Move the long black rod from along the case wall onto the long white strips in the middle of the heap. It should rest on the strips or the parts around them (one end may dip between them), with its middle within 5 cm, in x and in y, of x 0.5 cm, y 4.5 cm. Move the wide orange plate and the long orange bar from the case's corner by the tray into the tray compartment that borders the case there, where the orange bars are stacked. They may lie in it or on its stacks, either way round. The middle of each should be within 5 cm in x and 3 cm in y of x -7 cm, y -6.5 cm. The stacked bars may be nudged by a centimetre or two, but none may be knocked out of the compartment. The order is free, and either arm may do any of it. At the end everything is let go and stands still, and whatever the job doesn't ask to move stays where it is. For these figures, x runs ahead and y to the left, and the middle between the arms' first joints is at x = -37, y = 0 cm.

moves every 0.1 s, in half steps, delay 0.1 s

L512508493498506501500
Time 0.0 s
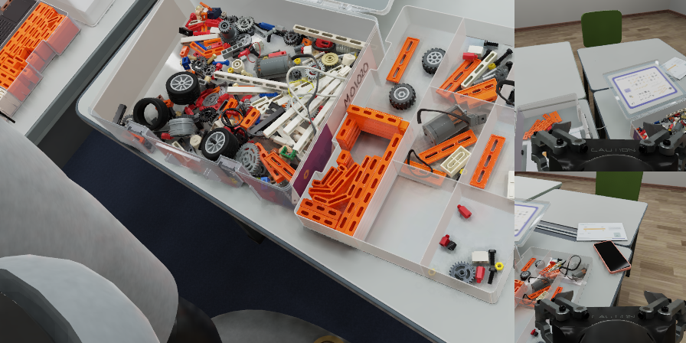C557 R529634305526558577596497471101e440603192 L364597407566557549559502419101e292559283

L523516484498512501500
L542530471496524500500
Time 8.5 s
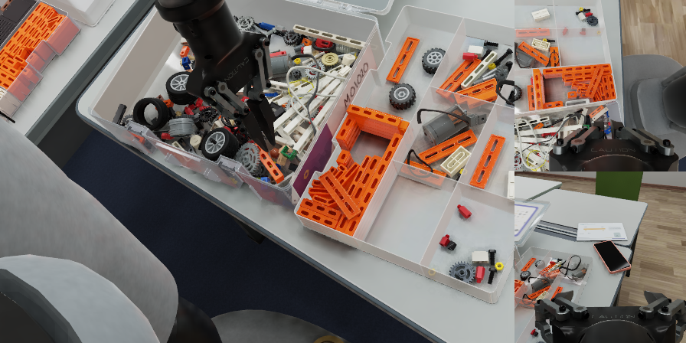C557 R529634305526558577596497471101e440603192 L448656343504594466445473421011e387520392

L462522529497474519500e521476489
L465522530499478518500
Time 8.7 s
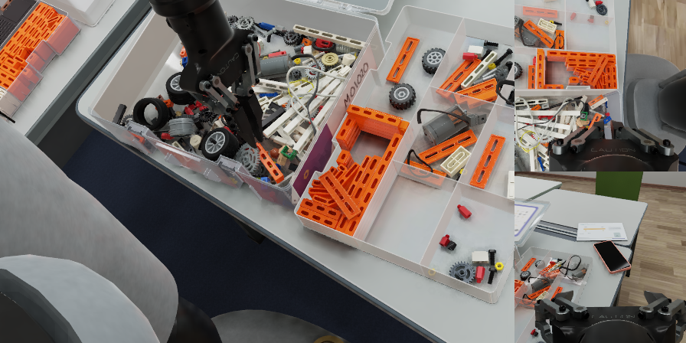C557 R529634305526558577596497471101e440603192 L444658346501594465454469417011e388519392

L470520526497480514500
L479514518499486509500e524484490
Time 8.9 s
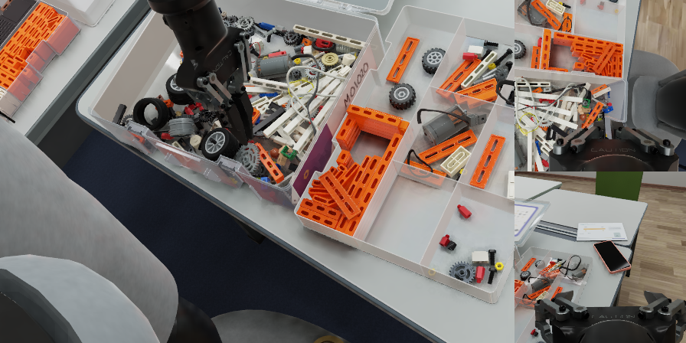C557 R529634305526558577596497471101e440603192 L442660348500593464461467414011e389518391

L484510513499490507500e536474482
L494504511
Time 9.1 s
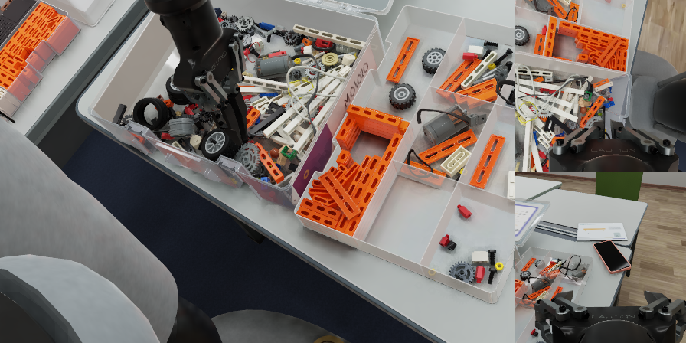C557 R529634305526558577596497471101e440603192 L441660348499593463463466414011e391517391

L495504509
hold
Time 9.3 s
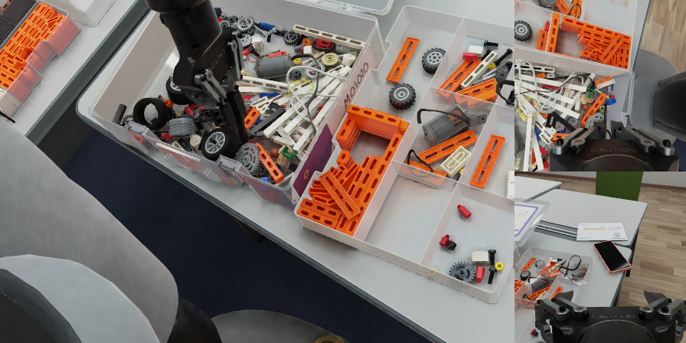C557 R529634305526558577596497471101e440603192 L440661349498593464464465413011e392516390

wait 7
L504512494
L507524486
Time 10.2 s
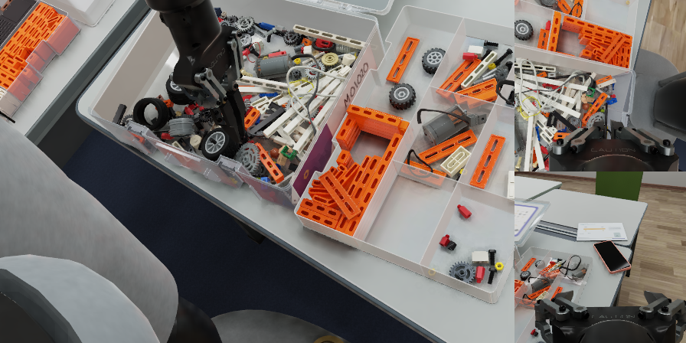C557 R529634305526558577596497471101e440603192 L441661349499593464464466413011e393517390

L510538476
L513544475500498500500e538532501
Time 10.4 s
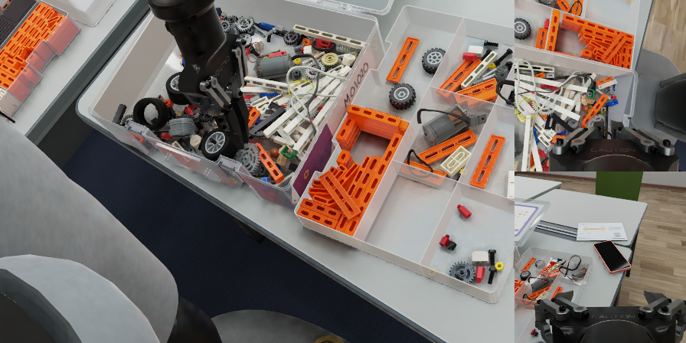C557 R529634305526558577596497471101e440603192 L441665347498593464464466413011e395519390

L510538478e532528499
L503530486
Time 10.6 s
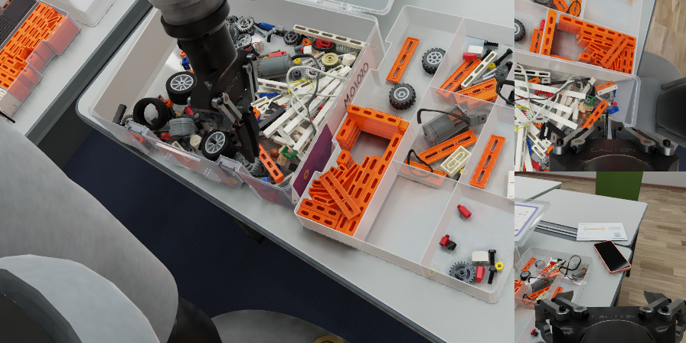C557 R529634305526558577596497471101e440603192 L443669345499593464465466413011e398522391

L501524491
L501520491
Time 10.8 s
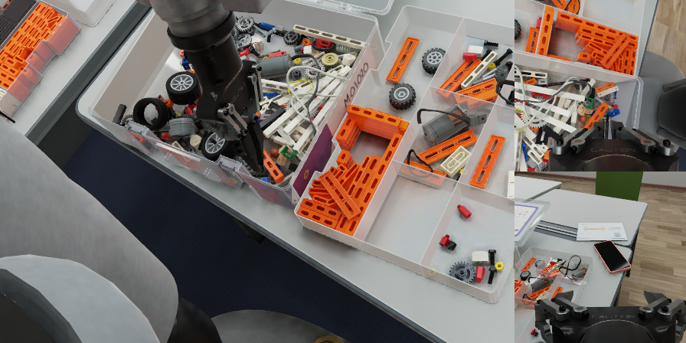C557 R529634305526558577596497471101e440603192 L443672344499593464465466413011e400525391

L499516494
L499516494
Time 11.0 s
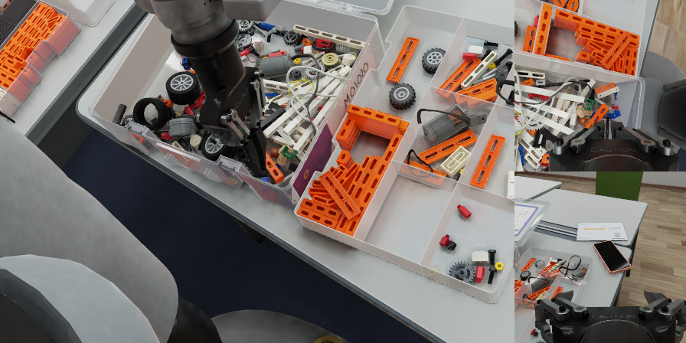C557 R529634305526558577596497471101e440603192 L443673343499593464465466413011e400526391

L498510496500500500489
L499506498500500500489
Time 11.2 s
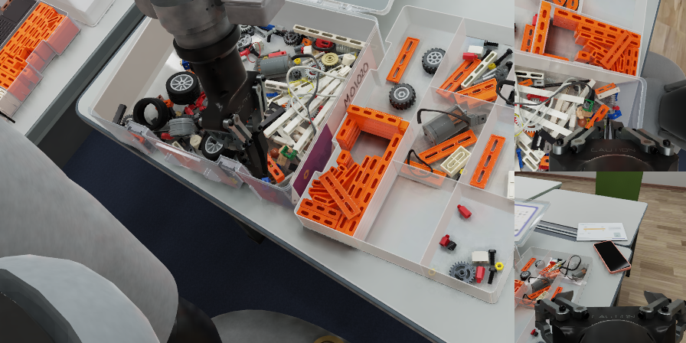C557 R529634305526558577596497471101e440603192 L443674343499593464465466413006e401527391

L499502498500500500495
hold
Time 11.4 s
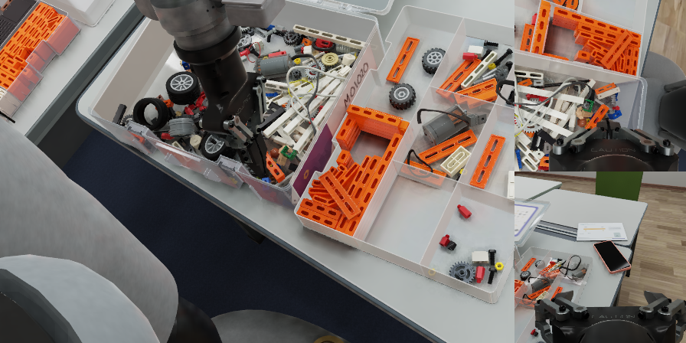C557 R529634305526558577596497471101e440603192 L443674343499593464465466413004e401527391

hold
hold
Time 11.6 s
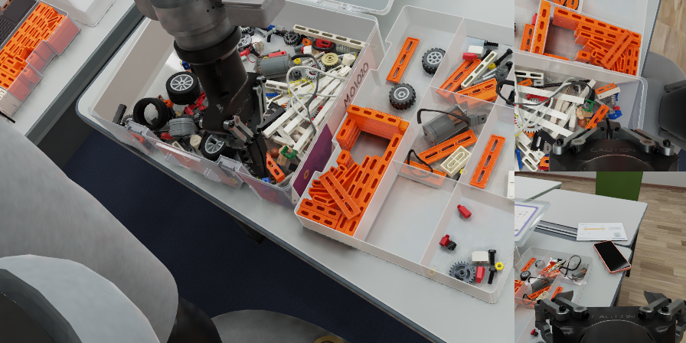C557 R529634305526558577596497471101e440603192 L443674343499593464465466413004e401527391

L500486500
L500472500
L502452506502504499497
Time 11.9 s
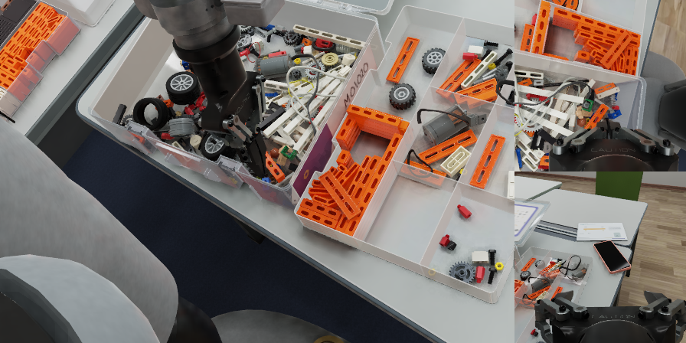C557 R529634305526558577596497471101e440603192 L443672344499593464465466413004e400525391

L505442507502506499497
L514450518505518496497
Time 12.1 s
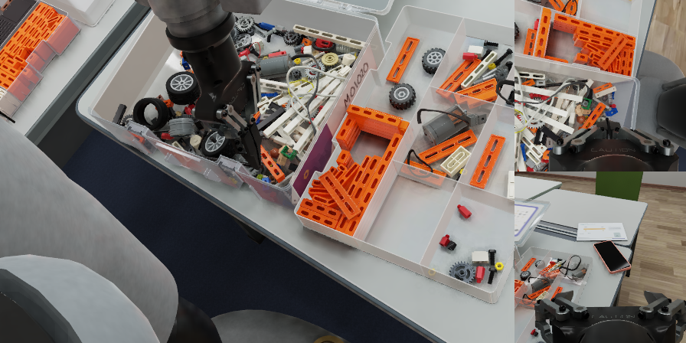C557 R529634305526558577596497471101e440603192 L443666344498594465464467413004e399520389

L518464523506528493497
L524480525508532492497
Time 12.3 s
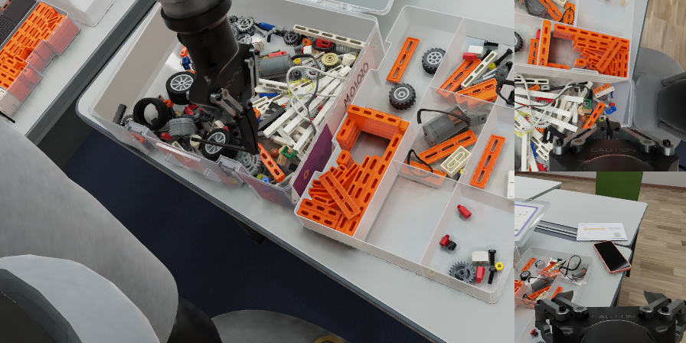C557 R529634305526558577596497471101e440603192 L444663346497594467454469417004e400516388

L526494526508534492497
L525500524508534492497
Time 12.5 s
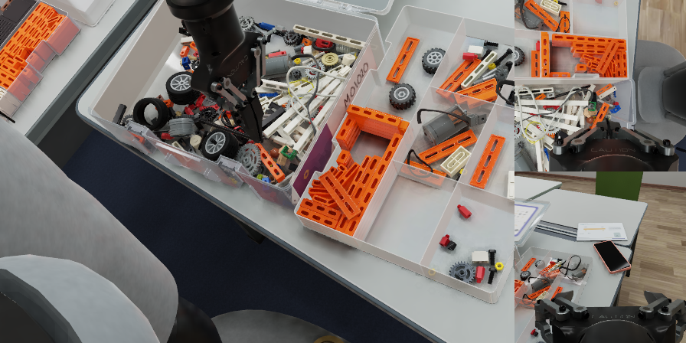C557 R529634305526558577596497471101e440603192 L447662349495595471441473424004e403514386

L525500528509534492497e507508501
L523500529509534492497e498512505
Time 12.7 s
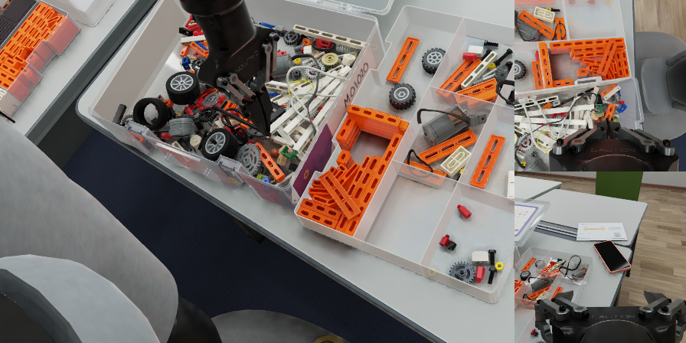C557 R529634305526558577596497471101e440603192 L449662352494596474433477430004e404515386

L525500522508532492497
L525506522508532492497
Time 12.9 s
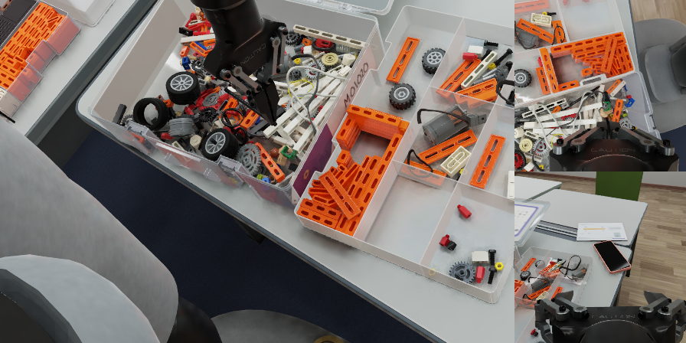C557 R529634305526558577596497471101e440603192 L451663354494597477424481437004e405515386

L523510523508530492497e503522507
L513526521505520496497e492544521
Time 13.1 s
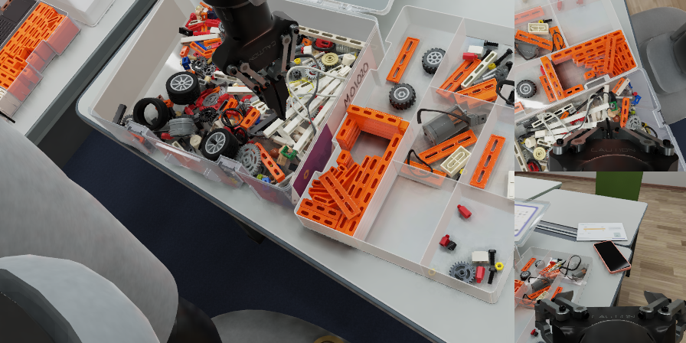C557 R529634305526558577596497471101e440603192 L453664357494598481417485447004e406517386

L511540511501510497497
L507534506
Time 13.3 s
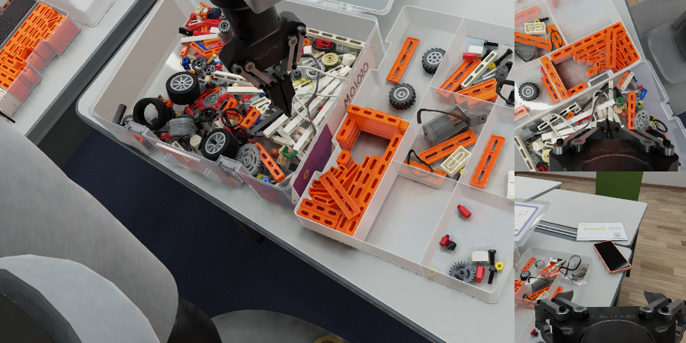C557 R529634305526558577596497471101e440603192 L453668358494598482415485450004e406521387

L504522505e491536515
L502510504e484526513
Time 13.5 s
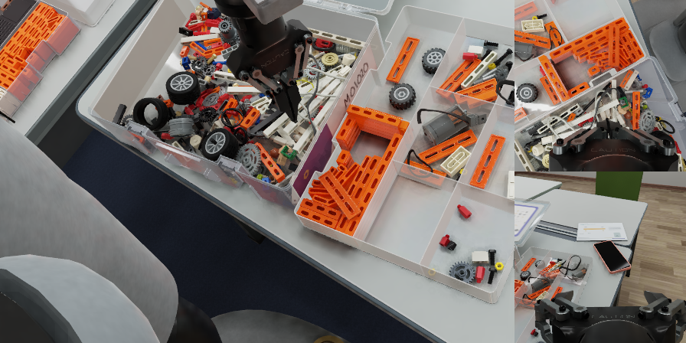C557 R529634305526558577596497471101e440603192 L454670358494598482414486451004e406524389

L504502498
L504498500
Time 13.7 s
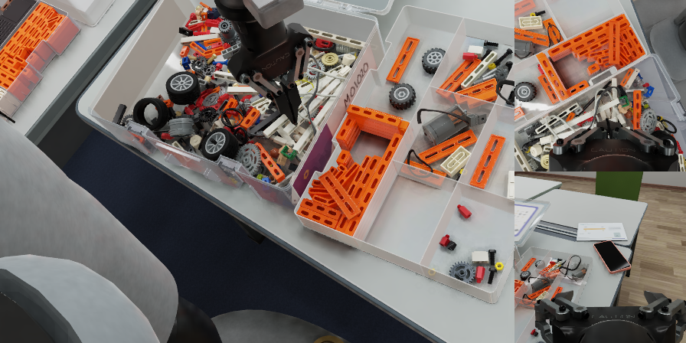C557 R529634305526558577596497471101e440603192 L454671358494598482414486450004e405526389

hold
hold
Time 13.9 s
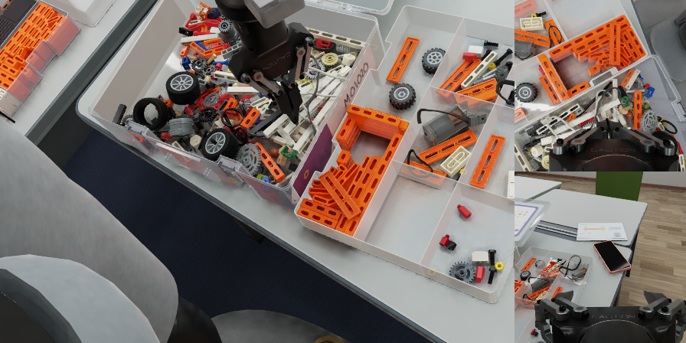C557 R529634305526558577596497471101e440603192 L454671358494598482414486450004e405526389

hold
L503498501502500499514
L501498502502500499509
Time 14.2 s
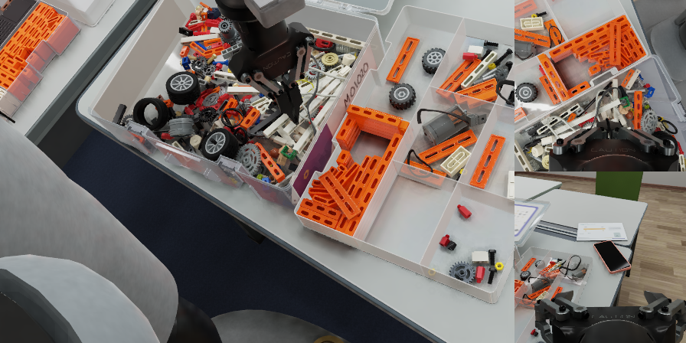C557 R529634305526558577596497471101e440603192 L454671358494598483414486450008e405526389

L500498500500502500506
Le493506505
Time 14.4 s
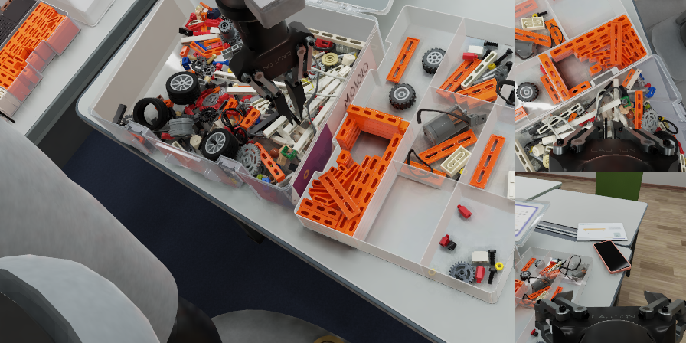C557 R529634305526558577596497471101e440603192 L454671358494598483414486451012e404526390

Le493506505
hold
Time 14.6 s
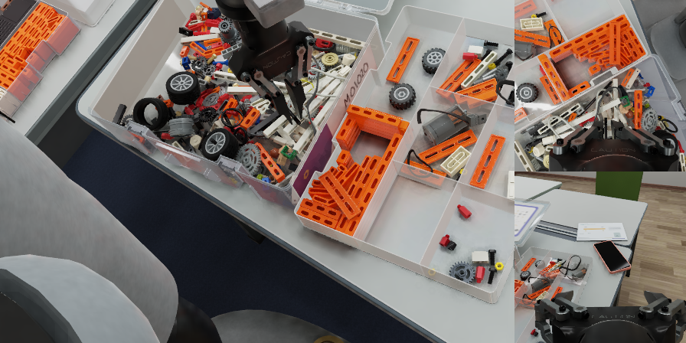C557 R529634305526558577596497471101e440603192 L454670358494598482414486451012e404527390

L501484502500500500505
L502468506500500500505
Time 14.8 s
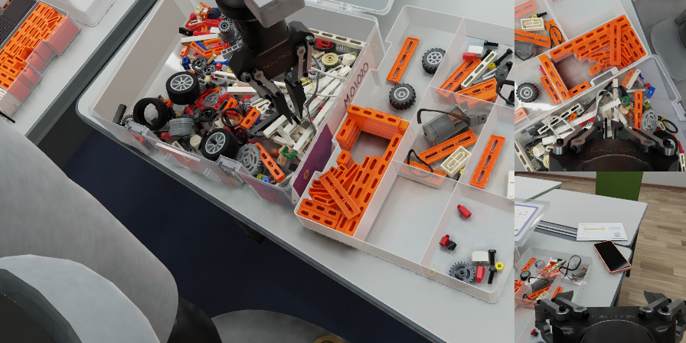C557 R529634305526558577596497471101e440603192 L454669359494598483414486451014e403525390

L487454495494498496500
L470452480486496493500e421482518
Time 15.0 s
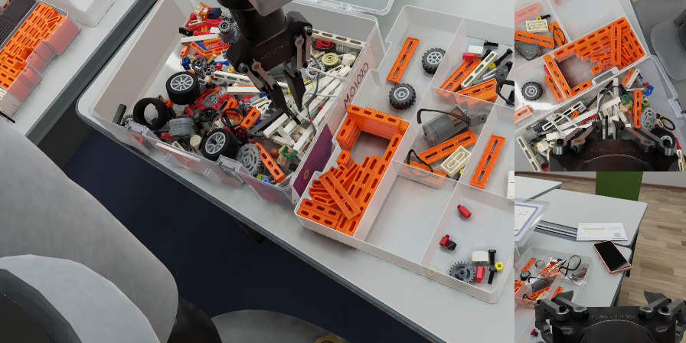C557 R529634305526558577596497471101e440603192 L454665359496598481414487450016e399523390

L454470468481496491500e410498523
L453488461480496489500
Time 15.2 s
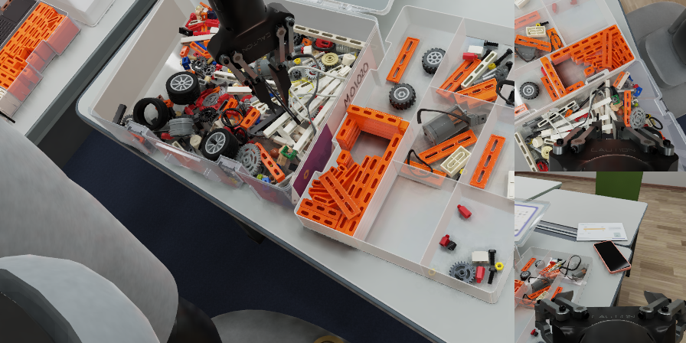C557 R529634305526558577596497471101e440603192 L450661356500597475415487449016e392522392

L461498469486498493500
L472498479492498497500
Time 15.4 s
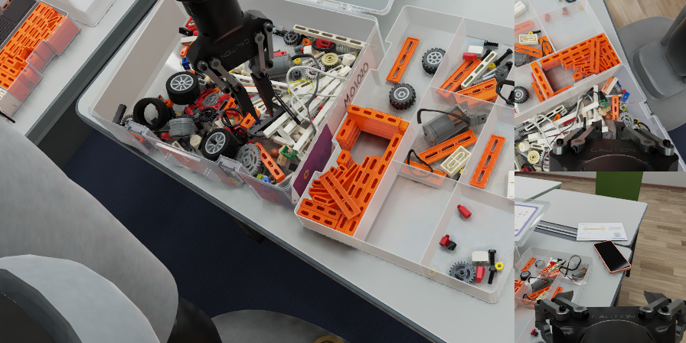C557 R529634305526558577596497471101e440603192 L446661353503595470415486449016e386523393

L486498488
L492500497
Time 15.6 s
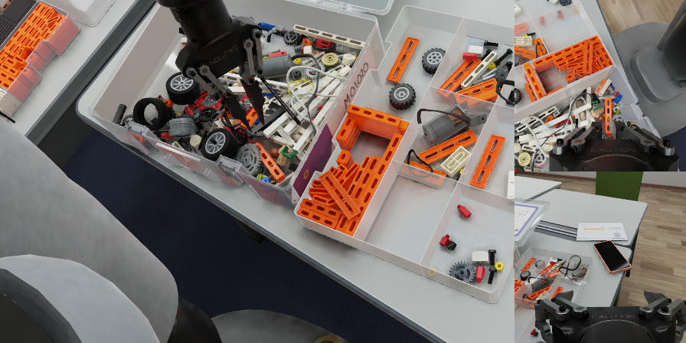C557 R529634305526558577596497471101e440603192 L445661352504595468415486448016e384523394

hold
hold
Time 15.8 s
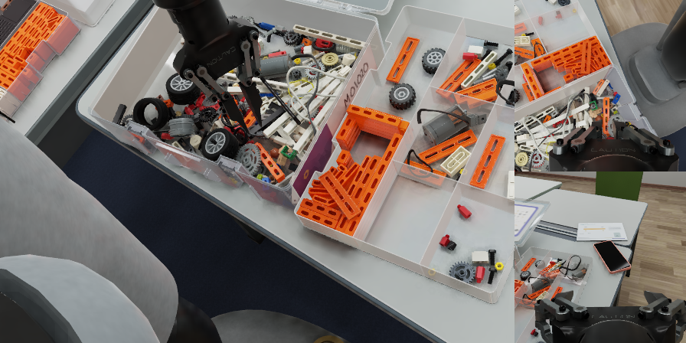C557 R529634305526558577596497471101e440603192 L445661352504595468415486448016e383523394

L499512494
L503522486
L506536478
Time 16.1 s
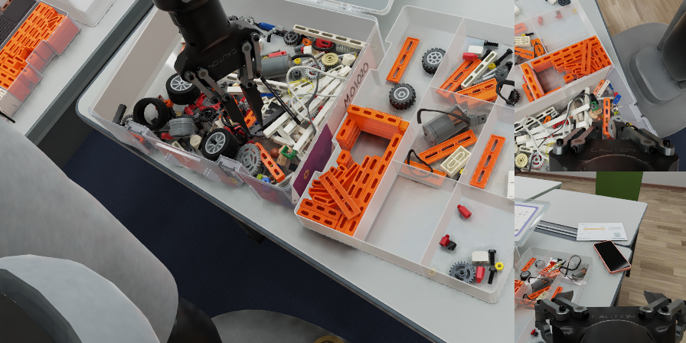C557 R529634305526558577596497471101e440603192 L445664350504595468415486449016e385525394

L510542476
L506540478
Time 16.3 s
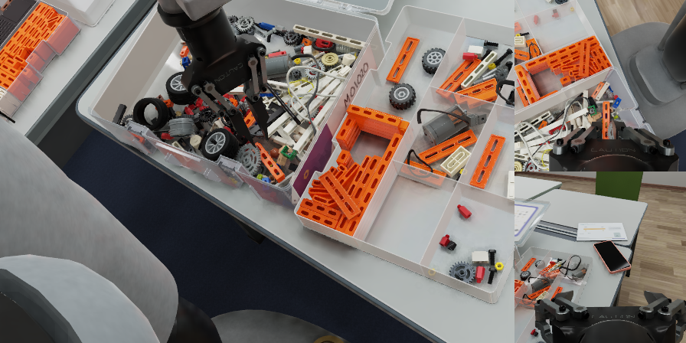C557 R529634305526558577596497471101e440603192 L446668347504595468415486449016e388529395

L506532484
L505524491
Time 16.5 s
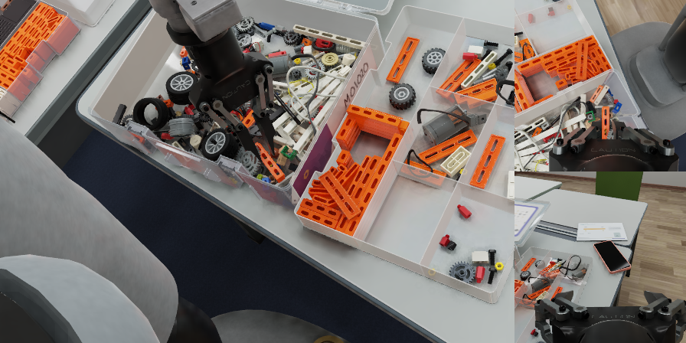C557 R529634305526558577596497471101e440603192 L446671346504595468415486449016e389531395

L504520494
L503516497
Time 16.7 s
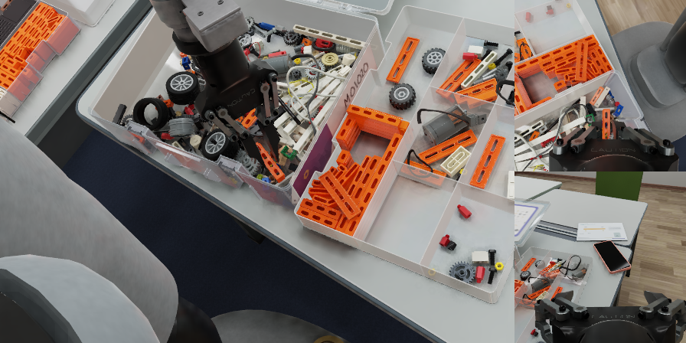C557 R529634305526558577596497471101e440603192 L446673345504595468415486449016e390533395

L501516497
L500510500500500500484
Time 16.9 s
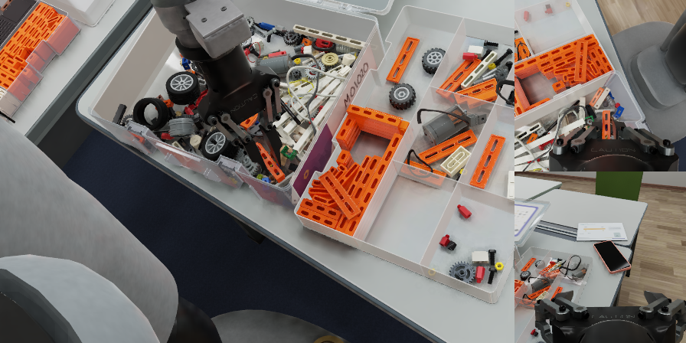C557 R529634305526558577596497471101e440603192 L446674344504595468415486449013e391534395

L501506502500500500484
L501502502500500500490
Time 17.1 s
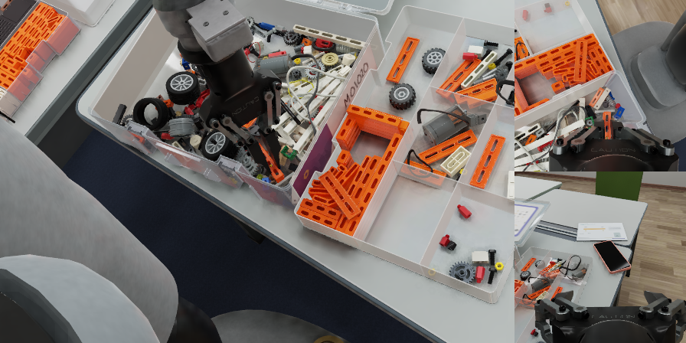C557 R529634305526558577596497471101e440603192 L446674345504595468415486449010e391534395

L501502502500500500491
L501502502500500500491
hold
L507498495
L514492487
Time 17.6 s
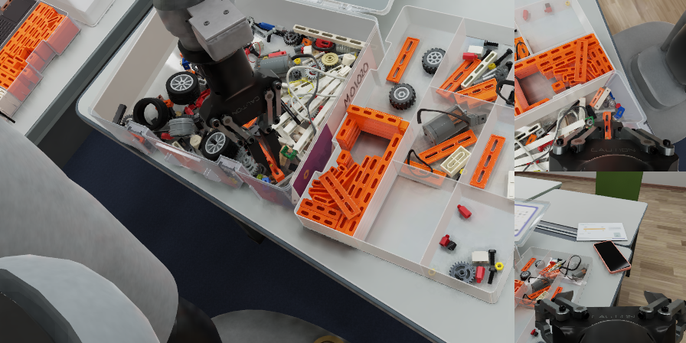C557 R529634305526558577596497471101e440603192 L447674344503595468416485448010e392534395

L521476482502502499491
L523462484
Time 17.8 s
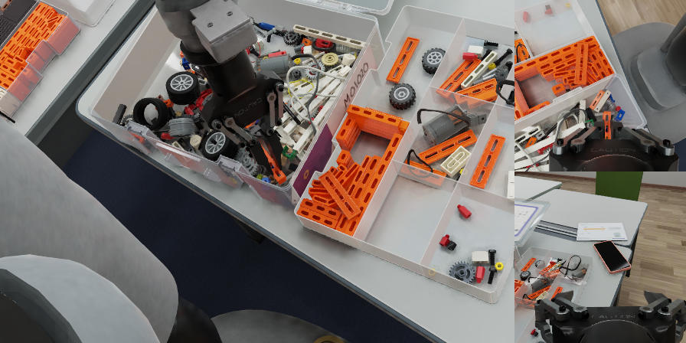C557 R529634305526558577596497471101e440603192 L448673343503595468416485449010e392533395

L519434494505506496491
L509414501505508496491
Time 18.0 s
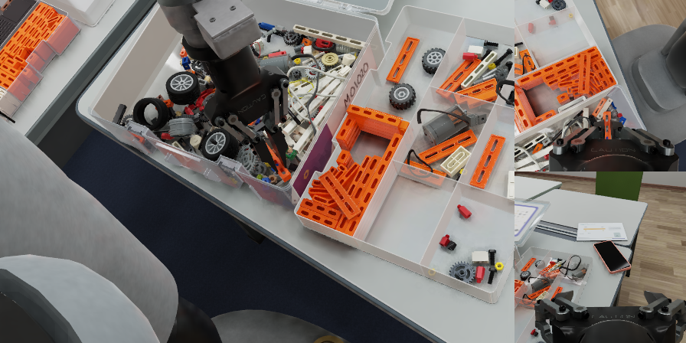C557 R529634305526558577596497471101e440603192 L450665343504595470414488450010e391527393

L529420487505510496491
L553436475507512497491
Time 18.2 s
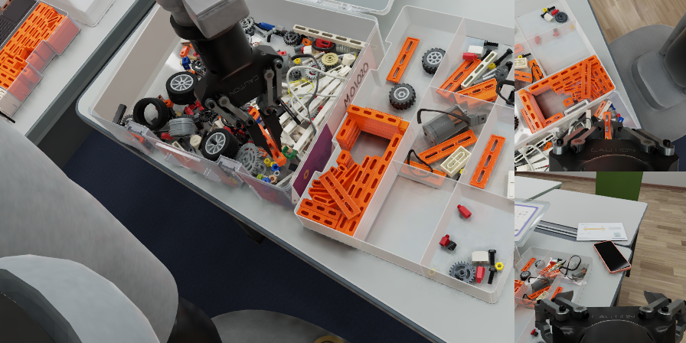C557 R529634305526558577596497471101e440603192 L452659343504596471413489452010e392523392

L577468461509512496491
L590492457509512496491
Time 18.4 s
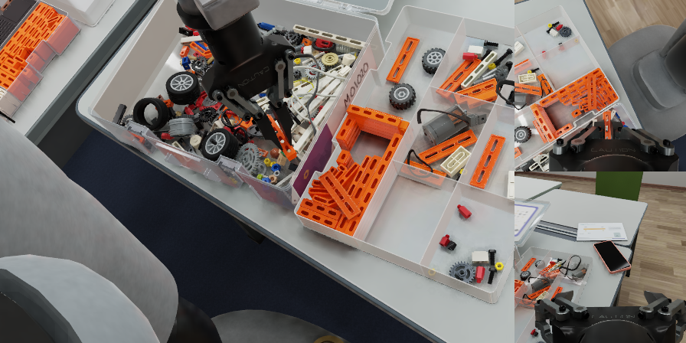C557 R529634305526558577596497471101e440603192 L462655338504597475410493456010e401522389

L574528464506508498491
L558548478503506497491
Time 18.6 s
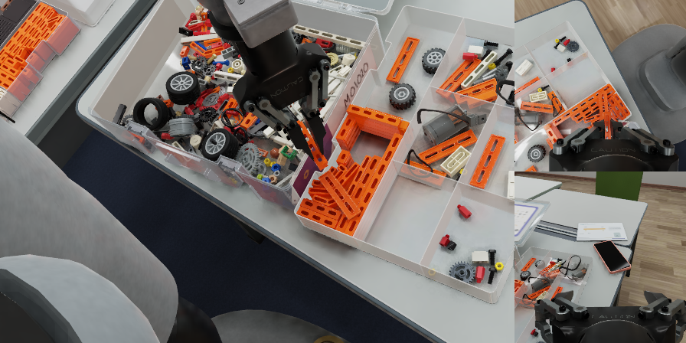C557 R529634305526558577596497471101e440603192 L468656335504597477409494459010e406524388

L527560491
L511558500e516558506
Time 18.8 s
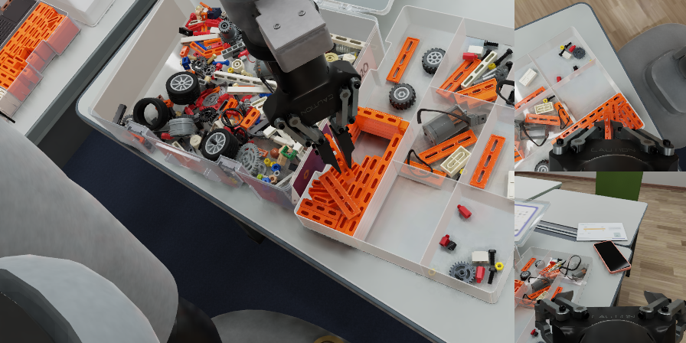C557 R529634305526558577596497471101e440603192 L471662333505597477409495460010e411529387

L499544503e502548510
L500528500
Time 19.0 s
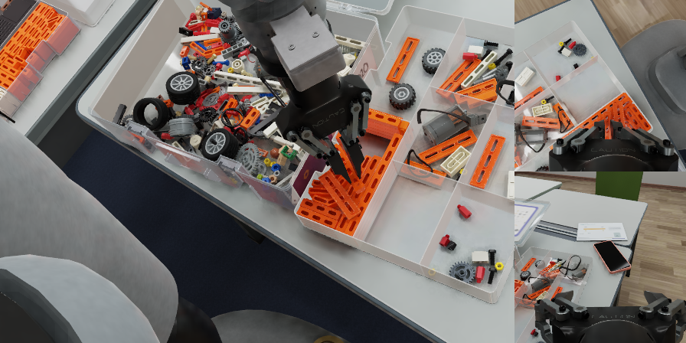C557 R529634305526558577596497471101e440603192 L471668333504597477409494460010e412533388

L503510503
L501504502
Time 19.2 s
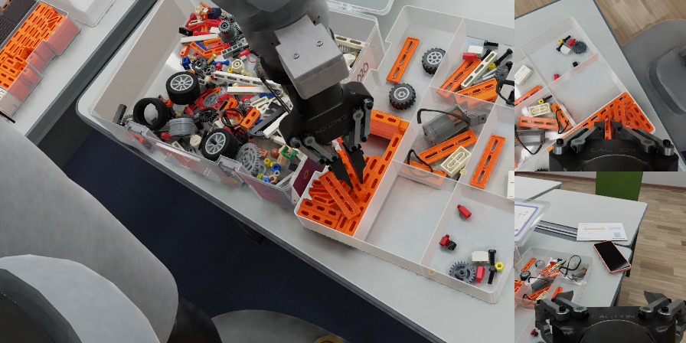C557 R529634305526558577596497471101e440603192 L471669333505597477409495459010e412535388

hold
hold
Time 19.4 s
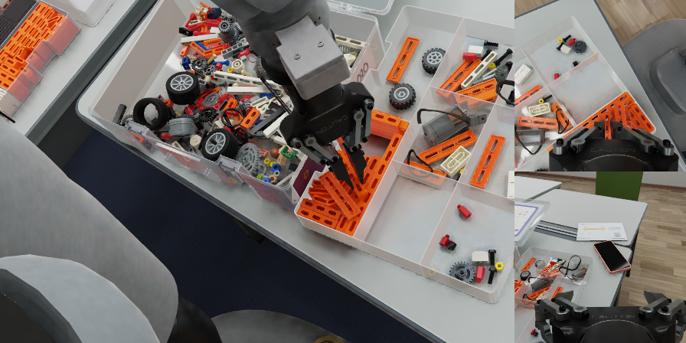C557 R529634305526558577596497471101e440603192 L471669333505597477409495460010e412535388

L500500500501500502514
L500498500501500502510
L500498500500500500508
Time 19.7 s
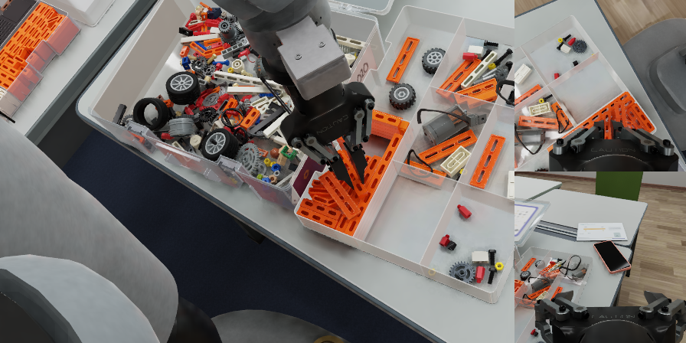C557 R529634305526558577596497471101e440603192 L471669333504597477409494460018e412535388

hold
hold
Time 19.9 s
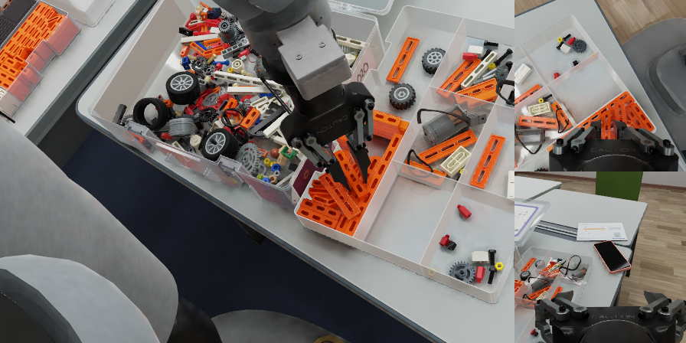C557 R529634305526558577596497471101e440603192 L471669334504597477409495459018e412535388

hold
L499482503
L499466507
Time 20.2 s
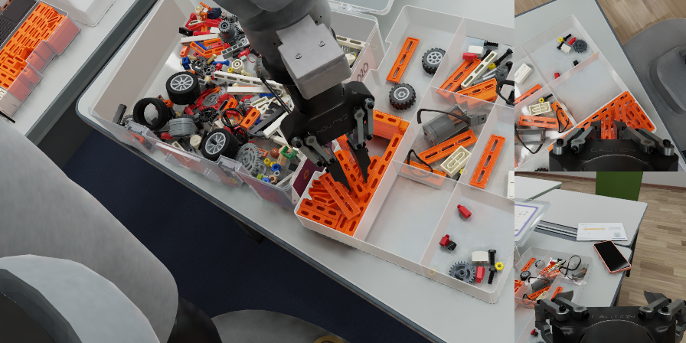C557 R529634305526558577596497471101e440603192 L471668334504597477409495460018e411534388

L494442518
L488428523
